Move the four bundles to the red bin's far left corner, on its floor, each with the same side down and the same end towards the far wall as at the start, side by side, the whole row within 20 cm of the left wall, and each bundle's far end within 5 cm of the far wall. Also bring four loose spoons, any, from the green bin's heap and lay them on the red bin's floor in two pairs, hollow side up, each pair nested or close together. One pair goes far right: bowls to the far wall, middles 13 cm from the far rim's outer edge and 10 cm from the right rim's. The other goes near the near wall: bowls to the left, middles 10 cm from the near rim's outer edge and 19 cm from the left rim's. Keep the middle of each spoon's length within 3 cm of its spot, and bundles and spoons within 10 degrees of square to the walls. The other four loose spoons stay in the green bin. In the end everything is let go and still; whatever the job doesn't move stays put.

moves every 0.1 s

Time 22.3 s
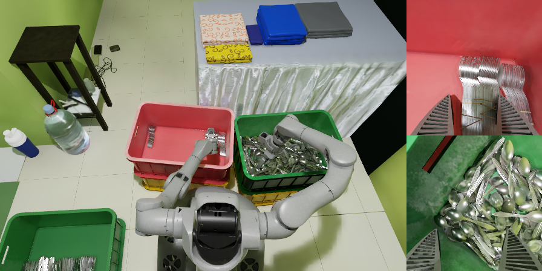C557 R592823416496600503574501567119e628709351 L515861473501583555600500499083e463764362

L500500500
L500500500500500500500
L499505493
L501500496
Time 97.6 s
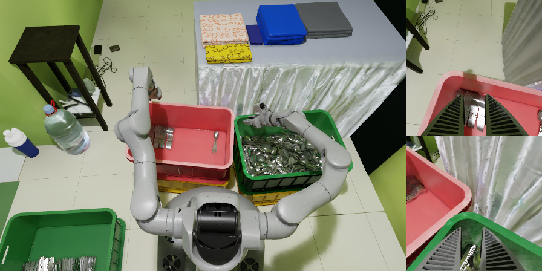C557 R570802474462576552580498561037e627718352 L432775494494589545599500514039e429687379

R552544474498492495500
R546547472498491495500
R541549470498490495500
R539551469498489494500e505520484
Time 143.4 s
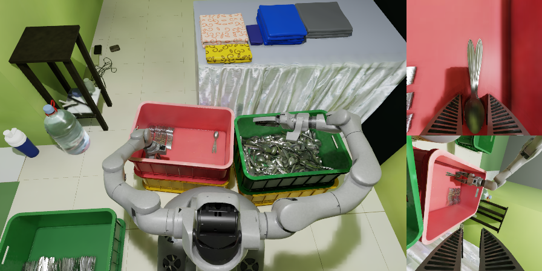C557 R566748435413539530455413480032e637706335 L431864433511599499491500400045e410727366

L500459502
L509460525510499501495
L520472544518498502495
L528485552521499502494e499496499
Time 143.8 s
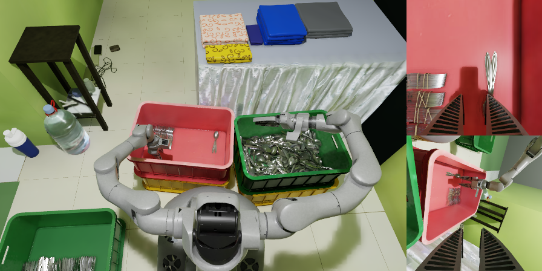C557 R566748435413539530455413480032e637706335 L436852441510599511492512401040e405721363

L531493557522499502494e506504505
L532497557522499502494
L532501554522499502494
L527509548520499502494
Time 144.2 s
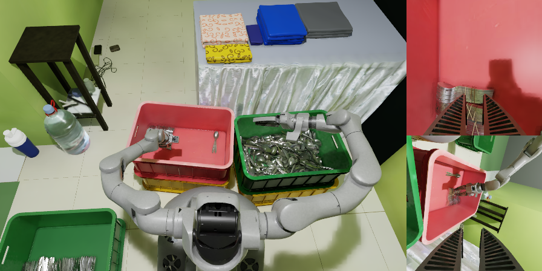C557 R566748435413539530455413480032e637706335 L449850468508588546493547412029e410727366

L524514544518499501494
L520517542517499501494
L519517540517499502494
L514512522509500501494
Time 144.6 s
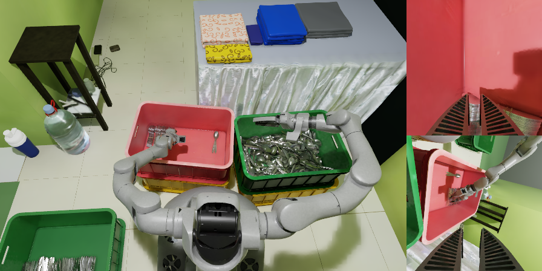C557 R566748435413539530455413480032e637706335 L457855485506575566493566425019e419737369

L509507503502500500494
L502500501501500500494
L500500501500500500495
L501499501500500500495
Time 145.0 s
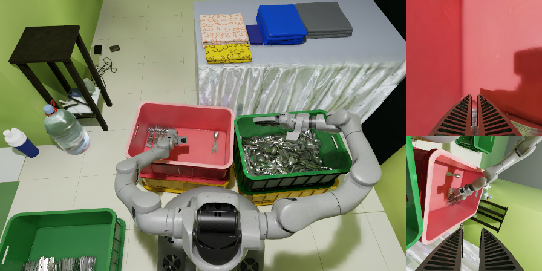C557 R566748435413539530455413480032e637706335 L458856485506574567493567426008e421738370

L501499501500500500495
L501499501500500500495
hold
hold
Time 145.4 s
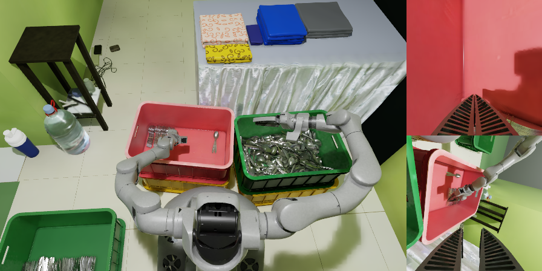C557 R566748435413539530455413480032e637706335 L458856486506574567493567426000e421739370

hold
L499500500500500500507
L499509505
L499518510
L502520508
L502519506
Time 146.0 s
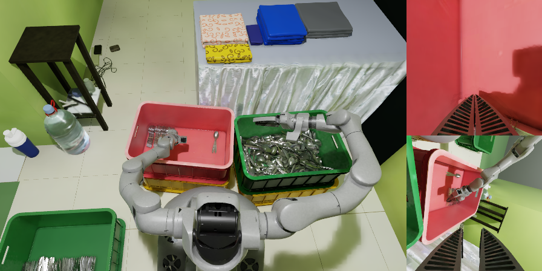C557 R566748435413539530455413480032e637706335 L457861489506574567493567426000e426741372

L498512503
L496507500
L492503499
L492502499
